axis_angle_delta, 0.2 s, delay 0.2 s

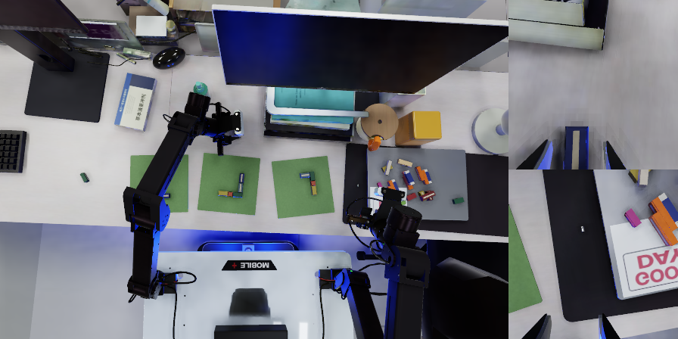R 225 -353 142, 40 -11 -91, -22 -98 2, 31. L 487 34 21, 2 -72 -70, -100 -4 2, 33. Camera 273 4 958, 9 -3 -100, -1 -100 3

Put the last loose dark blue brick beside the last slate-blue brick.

right position: 0.0 0.0 0.0; gripper: 3.2
left position: 0.1 -0.1 -0.9; rotation: 0.92 0.27 0.30 1.0; gripper: 3.2
